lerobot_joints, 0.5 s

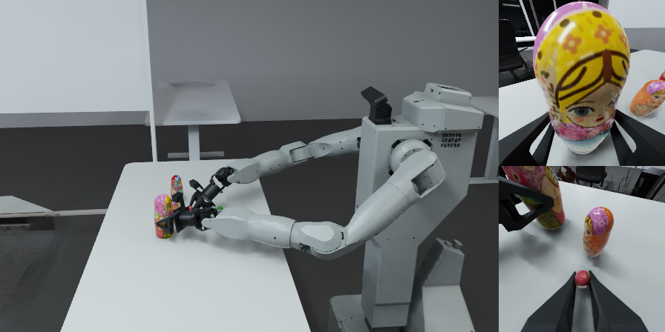R joints -63 -38 68 77 -71 -34 -6, 828 -117 24, 71 40 -58, 50 -87 0, 20. L joints 58 20 -54 -57 51 14 3, 924 34 67, 85 -48 -23, -49 -87 0, 73. Torso joints -520. Base. Camera 737 1763 911, -8 -94 -34, -100 8 0
{"right_j1.pos": -62.5, "right_j2.pos": -38.4, "right_j3.pos": 68.1, "right_j4.pos": 76.9, "right_j5.pos": -71.3, "right_j6.pos": -34.0, "right_j7.pos": -5.9, "right_grip.pos": 22, "left_j1.pos": 57.8, "left_j2.pos": 20.1, "left_j3.pos": -54.1, "left_j4.pos": -56.7, "left_j5.pos": 51.2, "left_j6.pos": 14.0, "left_j7.pos": 3.0, "left_grip.pos": 81, "t1.pos": -520.0, "forward.pos": 0.0, "left.pos": 0.0, "turn_left.pos": 0.0}

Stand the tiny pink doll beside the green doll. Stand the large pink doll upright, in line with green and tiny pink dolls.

{"right_j1.pos": -62.5, "right_j2.pos": -38.2, "right_j3.pos": 68.0, "right_j4.pos": 77.0, "right_j5.pos": -71.3, "right_j6.pos": -34.1, "right_j7.pos": -6.1, "right_grip.pos": 10, "left_j1.pos": 57.8, "left_j2.pos": 20.1, "left_j3.pos": -54.1, "left_j4.pos": -56.7, "left_j5.pos": 51.2, "left_j6.pos": 14.0, "left_j7.pos": 3.1, "left_grip.pos": 69, "t1.pos": -520.0, "forward.pos": 0.0, "left.pos": 0.0, "turn_left.pos": 0.0}
